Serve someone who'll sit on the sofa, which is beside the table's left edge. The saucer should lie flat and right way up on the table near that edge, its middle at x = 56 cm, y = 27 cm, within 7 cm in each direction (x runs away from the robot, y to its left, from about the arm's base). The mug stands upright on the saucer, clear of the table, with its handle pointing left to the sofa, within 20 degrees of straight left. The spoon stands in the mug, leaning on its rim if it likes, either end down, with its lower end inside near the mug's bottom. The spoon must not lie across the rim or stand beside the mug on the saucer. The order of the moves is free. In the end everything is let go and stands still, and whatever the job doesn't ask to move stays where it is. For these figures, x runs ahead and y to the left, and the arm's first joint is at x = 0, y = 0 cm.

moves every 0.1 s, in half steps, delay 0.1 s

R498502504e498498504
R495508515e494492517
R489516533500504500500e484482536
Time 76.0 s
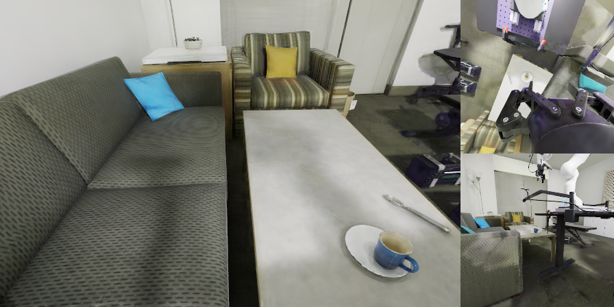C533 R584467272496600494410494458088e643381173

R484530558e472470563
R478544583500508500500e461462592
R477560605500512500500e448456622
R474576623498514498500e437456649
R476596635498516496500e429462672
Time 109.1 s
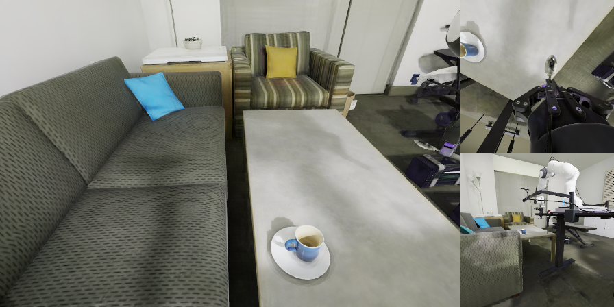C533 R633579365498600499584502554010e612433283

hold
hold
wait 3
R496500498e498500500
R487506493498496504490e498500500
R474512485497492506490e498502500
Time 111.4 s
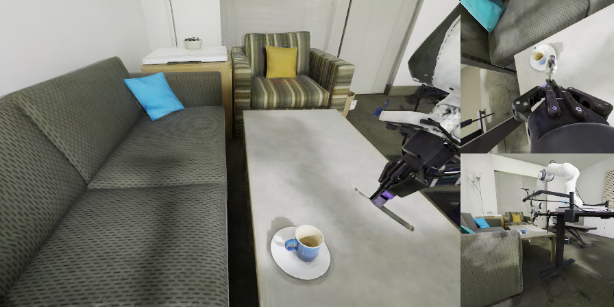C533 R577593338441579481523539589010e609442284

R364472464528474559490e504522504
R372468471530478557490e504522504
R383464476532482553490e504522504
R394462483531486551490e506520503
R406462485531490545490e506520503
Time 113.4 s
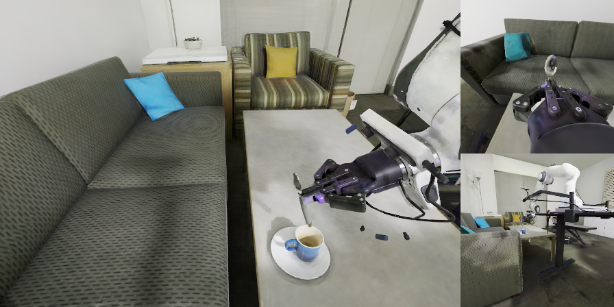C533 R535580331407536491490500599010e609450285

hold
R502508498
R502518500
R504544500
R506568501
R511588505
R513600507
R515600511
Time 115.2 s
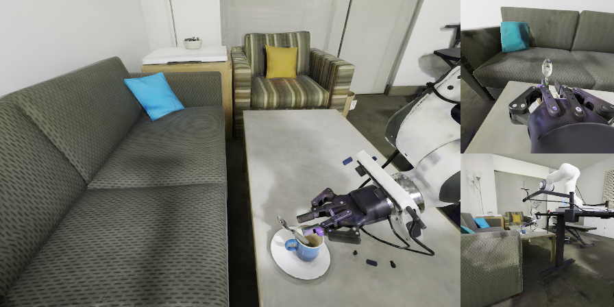C533 R539603332407535492491499600034e611473283

R499506494
R497504494
hold
hold
hold
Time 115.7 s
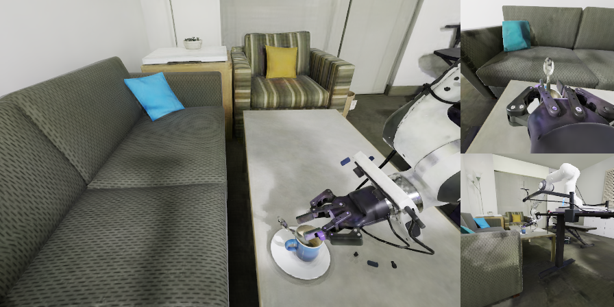C533 R538604331407536490489501599039e610473283

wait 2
R512494503
R524490504
R549474507
R569458507
R571452507
R573416505
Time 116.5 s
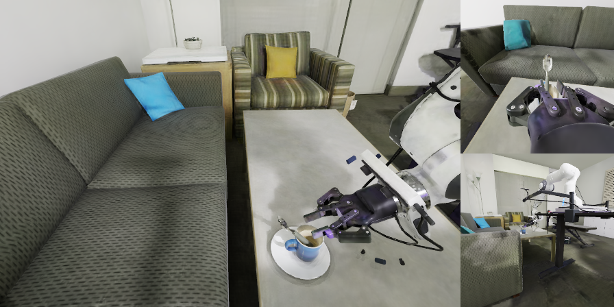C533 R544603332408536489489501599039e612472284

R568386499
R562358494
R557342490
R541374484
R524412475
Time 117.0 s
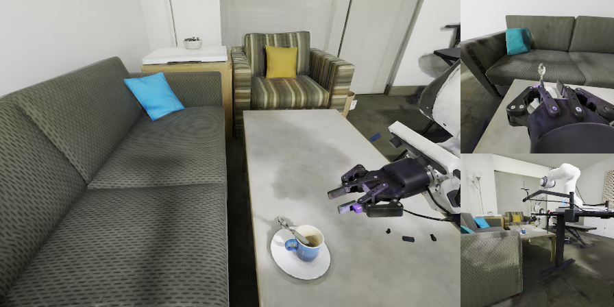C533 R556587336407536490489501599039e617458287

R511450471
R505474469
R503486474
R502486480
R501486486
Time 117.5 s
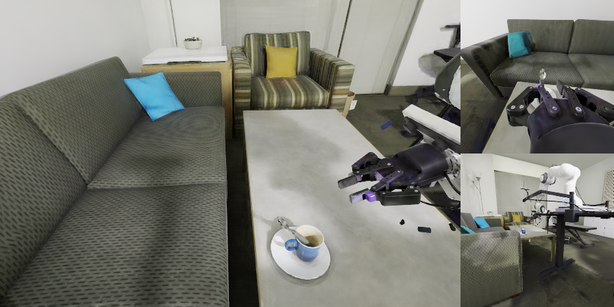C533 R558580334407536489489502599039e618449287

R499486492
R498490498
R498494502
R498500504
R501506506
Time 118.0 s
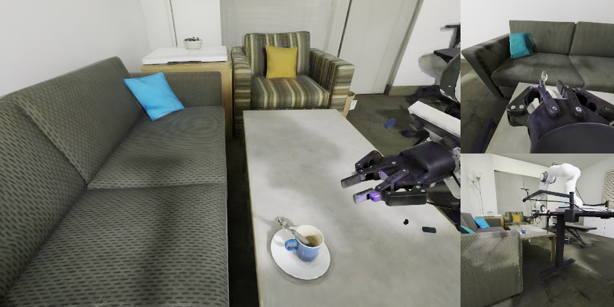C533 R558577332407536489489501599039e618446287

R501508506
R501508506
R500506504
R500506504
R498506502
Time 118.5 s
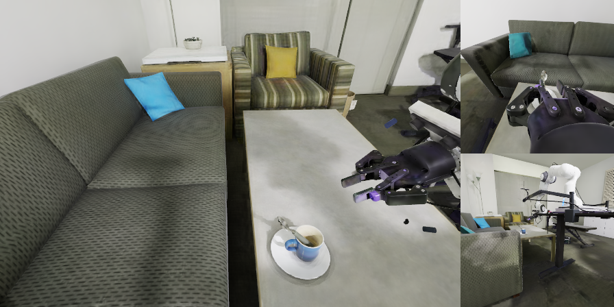C533 R558578333407536490489501599039e618446287

R498506502
R498506502
R498506502
R500506502
R498504502
R498504502
R498502504
R498502504
hold
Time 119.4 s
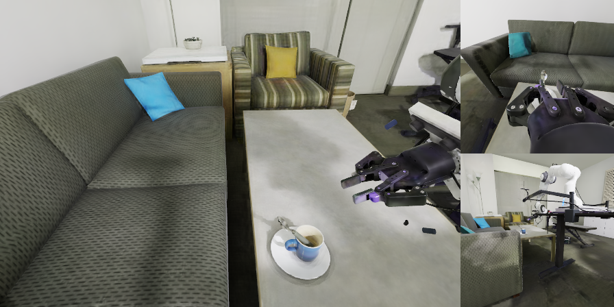C533 R558578333407536490490501599039e618446287

hold
hold
hold
hold
hold
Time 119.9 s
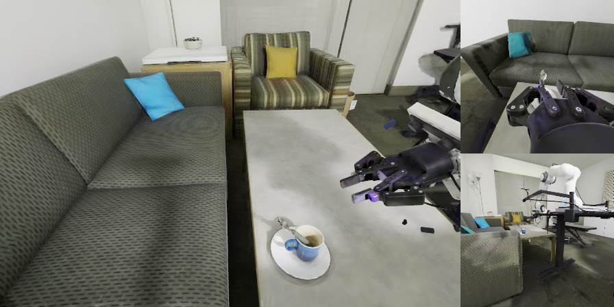C533 R558579333407536490490500599039e618447287

hold
hold
hold
hold
hold
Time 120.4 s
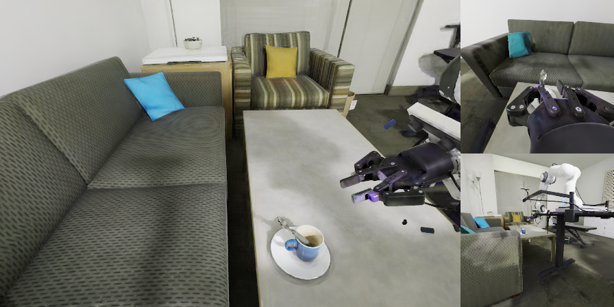C533 R558579333407536490490500599039e618447287

hold
hold
hold
hold
hold
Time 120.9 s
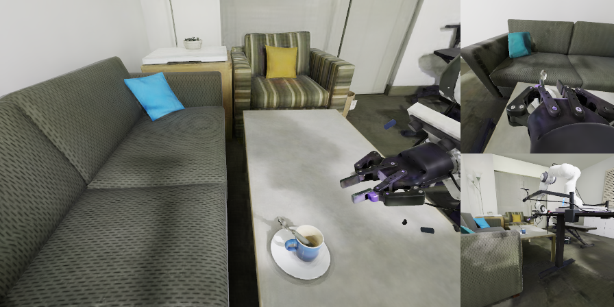C533 R558579333407536490490500599039e618447287

done
